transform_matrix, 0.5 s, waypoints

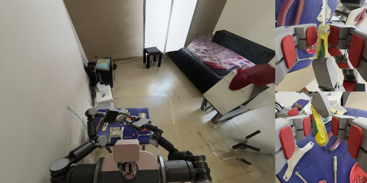R 498 42 150, 57 60 -56, 55 -78 -29, 46. L 530 61 127, 21 -76 -61, 40 -50 77, 18. Camera -84 -58 1225, 67 0 -74, -3 -100 -3
right matrix: 0.609 0.552 0.569 0.498 0.145 -0.783 0.605 0.042 0.780 -0.286 -0.557 0.150; gripper: 0.046
left matrix: 0.889 0.405 0.213 0.530 0.411 -0.501 -0.762 0.061 -0.201 0.765 -0.612 0.127; gripper: 0.018

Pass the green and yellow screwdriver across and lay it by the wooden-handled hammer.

right matrix: 0.608 0.553 0.569 0.474 0.145 -0.783 0.605 0.017 0.780 -0.286 -0.556 0.175; gripper: 0.048
left matrix: 0.888 0.405 0.217 0.531 0.415 -0.502 -0.759 0.062 -0.198 0.764 -0.614 0.126
